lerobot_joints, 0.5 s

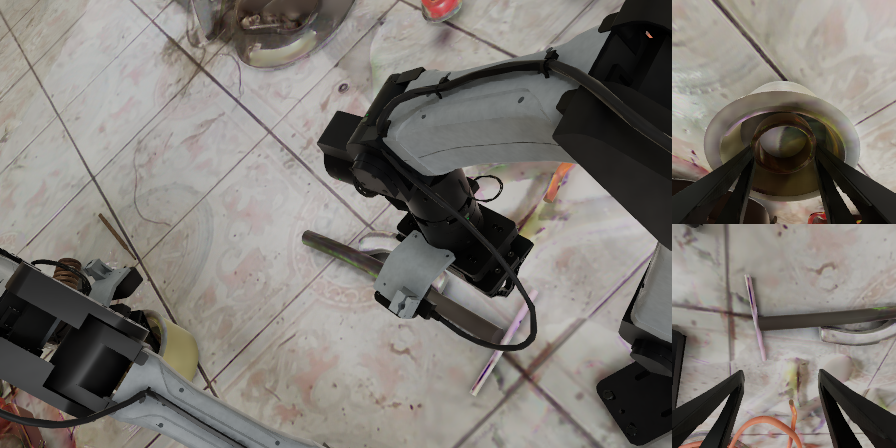R joints 34 75 51 -61 -5 -81, 173 -31 92, 3 11 -99, 90 43 7, 77. L joints 37 134 119 -75 0 63, 364 438 63, -1 0 -100, -44 -90 0, 61. Camera -215 -79 702, 66 20 -73, -30 -82 -49
{"right_j1.pos": 34.2, "right_j2.pos": 74.7, "right_j3.pos": 50.8, "right_j4.pos": -61.3, "right_j5.pos": -4.6, "right_j6.pos": -81.0, "right_grip.pos": 78, "left_j1.pos": 36.6, "left_j2.pos": 134.2, "left_j3.pos": 118.6, "left_j4.pos": -74.9, "left_j5.pos": -0.1, "left_j6.pos": 62.6, "left_grip.pos": 63}

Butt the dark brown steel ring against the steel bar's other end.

{"right_j1.pos": 27.5, "right_j2.pos": 76.3, "right_j3.pos": 57.9, "right_j4.pos": -71.7, "right_j5.pos": -17.0, "right_j6.pos": -87.8, "right_grip.pos": 100, "left_j1.pos": 33.3, "left_j2.pos": 134.9, "left_j3.pos": 136.9, "left_j4.pos": -91.7, "left_j5.pos": -0.1, "left_j6.pos": 53.1, "left_grip.pos": 46}
